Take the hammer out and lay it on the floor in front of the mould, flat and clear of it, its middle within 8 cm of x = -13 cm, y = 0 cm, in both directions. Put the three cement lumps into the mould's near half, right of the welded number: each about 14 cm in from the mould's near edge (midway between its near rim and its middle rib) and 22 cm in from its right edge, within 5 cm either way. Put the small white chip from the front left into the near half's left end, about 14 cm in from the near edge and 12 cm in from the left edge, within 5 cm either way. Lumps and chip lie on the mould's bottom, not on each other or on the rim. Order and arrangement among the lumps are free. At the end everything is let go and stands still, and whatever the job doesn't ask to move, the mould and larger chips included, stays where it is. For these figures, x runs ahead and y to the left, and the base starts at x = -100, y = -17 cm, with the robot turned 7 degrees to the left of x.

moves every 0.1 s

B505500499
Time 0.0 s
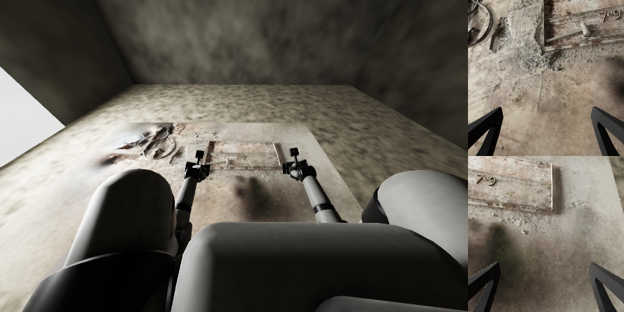C546 R585657384515566574597478500089e572604267 L441661382486568572598522498089e451605267

B510501500
B515501500
B518501500
B519501500
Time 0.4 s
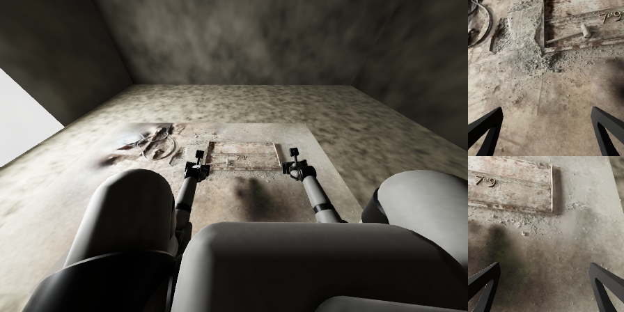C546 R585657384515566574597478500089e572604267 L441661382486568572598522498089e451605267

B519501500
B519501500
B519502500
B519502500
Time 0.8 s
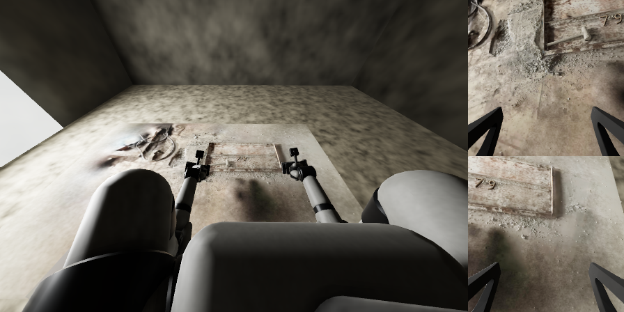C546 R585657384515566574597478500089e572604267 L441661382486568572598522498089e451605267

B519502500
B519502500
B519502500
B519501500
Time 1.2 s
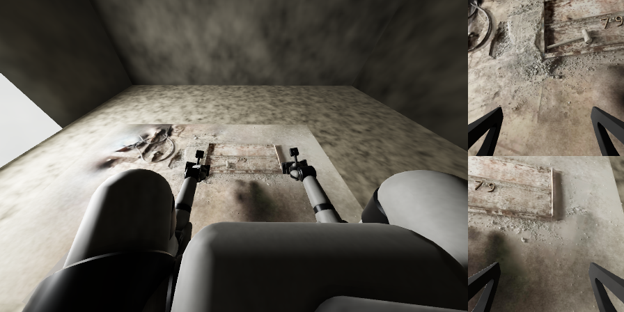C546 R585657384515566574597478500089e572604267 L441661382486568572598522498089e451605267

B519501500
B519501500
B519502500
B518502500
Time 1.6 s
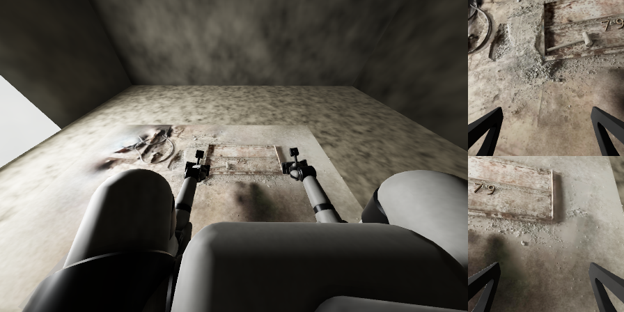C546 R585657384515566574597478500089e572604267 L441661382486568572598522498089e451605267

B518502500
B518502500
B519501500
B519501500
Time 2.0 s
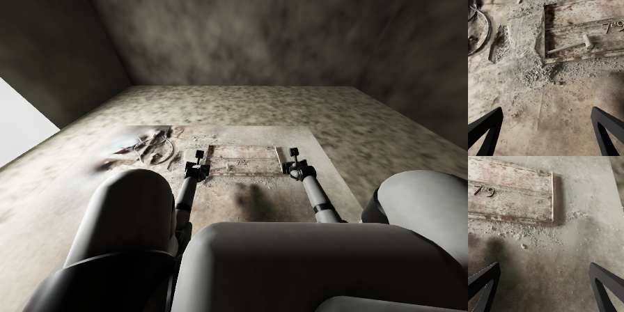C546 R585657384515566574597478500089e572604267 L441661382486568572598522498089e451605267

B519501500
B519502500
B519502500
B519502500
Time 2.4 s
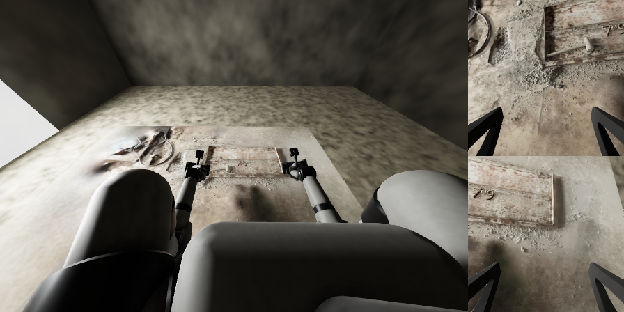C546 R585657384515566574597478500089e572604267 L441661382486568572598522498089e451605267

B519502500
B519501500
B519501500
B519501500
